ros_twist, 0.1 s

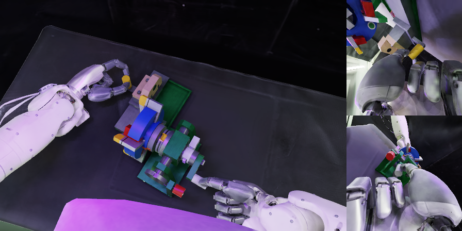R 325 -29 107, 1 100 0, -1 0 100, 16, tips -41 -82 196, -39 -105 197, -21 -75 99, -2 -79 92, 15 -87 82. L 567 231 71, 34 -80 -50, 92 39 0, 21, tips -44 82 196, -43 112 197, -20 75 102, 0 77 96, 19 83 84. Camera 187 3 796, 38 9 -92, 24 -97 0

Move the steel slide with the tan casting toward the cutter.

right_twist: {linear: {x: 0.000, y: 0.000, z: 0.000}, angular: {x: 0.00, y: 0.00, z: 0.00}}
right_gripper: {position: 0.000}
right_thumb: {thumb_x: 0.000, thumb_y: 0.000, thumb_z: 0.000}
right_index: {index_x: 0.000, index_y: 0.000, index_z: 0.000}
right_middle: {middle_x: 0.000, middle_y: 0.000, middle_z: 0.000}
right_ring: {ring_x: 0.000, ring_y: 0.000, ring_z: 0.000}
right_little: {little_x: 0.000, little_y: 0.000, little_z: 0.000}
left_twist: {linear: {x: 0.013, y: -0.005, z: 0.000}, angular: {x: 0.00, y: 0.00, z: 0.00}}
left_gripper: {position: 0.000}
left_thumb: {thumb_x: 0.000, thumb_y: 0.000, thumb_z: 0.000}
left_index: {index_x: 0.000, index_y: 0.000, index_z: 0.000}
left_middle: {middle_x: 0.000, middle_y: 0.000, middle_z: 0.000}
left_ring: {ring_x: 0.000, ring_y: 0.000, ring_z: 0.000}
left_little: {little_x: 0.000, little_y: 0.000, little_z: 0.000}
